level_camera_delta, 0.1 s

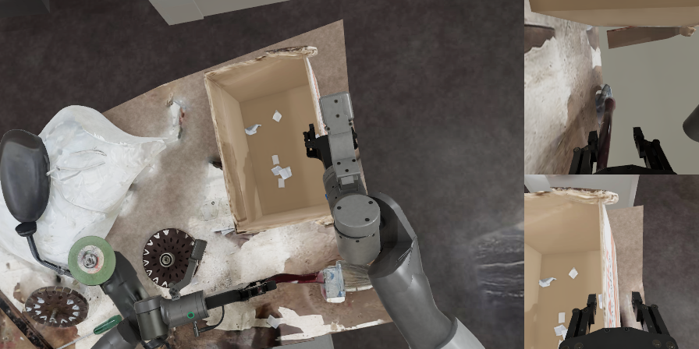R 21 690 136, -13 71 69, 98 0 19, 44. L -99 803 -178, 94 21 26, 20 -98 7, 45. Camera 875, -14 99 7, 99 14 0

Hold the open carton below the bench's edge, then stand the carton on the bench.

R501477497506500501501 L500508500498500506501
